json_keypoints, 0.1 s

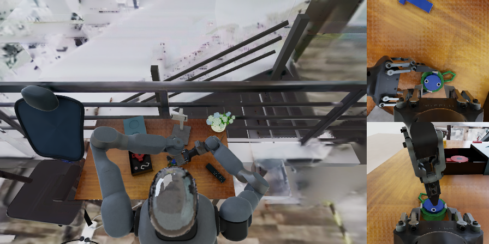R 414 39 11, -20 84 -50, 97 22 -1, 52. L 408 43 51, 15 8 -98, -44 90 1, 44. Camera -94 -32 1268, 55 1 -84, -1 -100 -1
{"right": {"points": [437.8, -62.2, 71.1, 379.4, 30.9, 11.0, 449.4, 46.9, 10.6]}, "left": {"points": [389.6, 33.0, 168.8, 393.9, 71.6, 50.9, 422.3, 14.4, 50.4]}}

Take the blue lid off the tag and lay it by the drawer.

{"right": {"points": [437.7, -62.2, 71.1, 399.3, 35.5, 10.9, 429.1, 42.3, 10.7]}, "left": {"points": [390.4, 33.8, 166.2, 394.4, 73.1, 48.3, 423.1, 15.0, 47.8]}}
